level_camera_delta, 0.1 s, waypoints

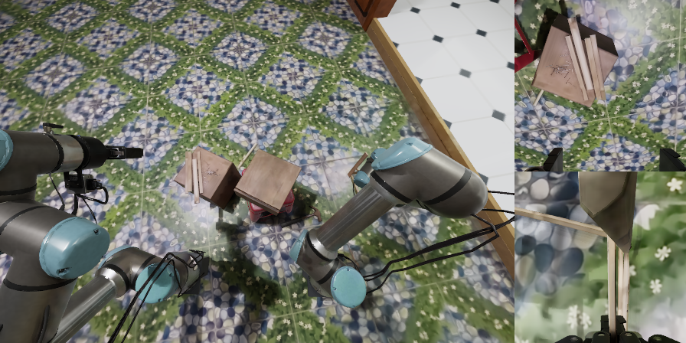R 622 1043 323, 23 97 -12, -94 19 -27, 7. L -395 484 250, -1 88 47, -100 -2 2, 87. Camera 799, -1 93 36, 100 1 0

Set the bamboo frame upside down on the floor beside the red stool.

R500500500500500500538
